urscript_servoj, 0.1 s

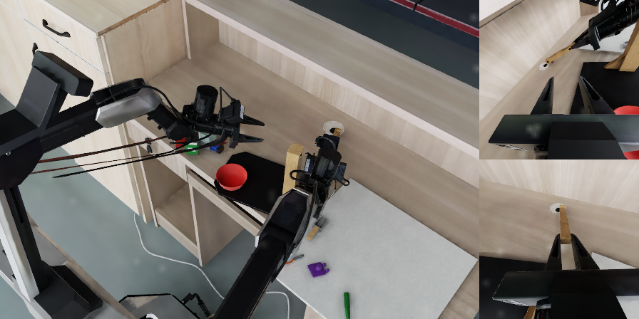R joints 12 179 -138 -29 9 -5, 682 -161 76, 88 35 -33, 37 -93 0, 18. L joints -22 166 -112 -44 -26 30, 591 12 126, 63 -74 -24, -77 -55 -33, 42. Camera -151 -547 1073, 50 43 -75, 65 -76 0
servoj([0.2095, 3.1180, -2.4152, -0.5010, 0.1515, -0.0933]) # right
rq_move(212) # right
servoj([-0.3890, 2.8972, -1.9609, -0.7683, -0.4453, 0.5236]) # left
rq_move(154) # left

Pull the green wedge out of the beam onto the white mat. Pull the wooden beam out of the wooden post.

servoj([0.2031, 3.0636, -2.2752, -0.5868, 0.1585, -0.0948]) # right
rq_move(255) # right
